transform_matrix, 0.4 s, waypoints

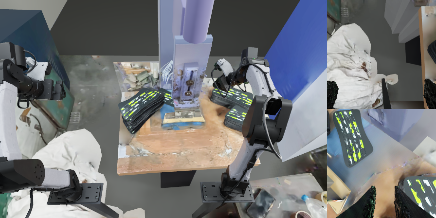R 439 -301 171, 42 46 -78, 68 -73 -6, 23. L 274 359 300, 46 0 -89, 3 -100 1, 94. Camera -176 -43 853, 57 -1 -82, -1 -100 0
right matrix: 0.598 0.682 0.421 0.439 0.511 -0.729 0.456 -0.301 0.618 -0.058 -0.784 0.171; gripper: 0.023
left matrix: 0.889 0.026 0.458 0.274 0.028 -1.000 0.003 0.359 0.458 0.011 -0.889 0.300; gripper: 0.094

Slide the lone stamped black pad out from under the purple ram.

right matrix: 0.367 0.857 0.363 0.484 0.592 -0.516 0.620 -0.258 0.718 -0.012 -0.696 0.148; gripper: 0.013
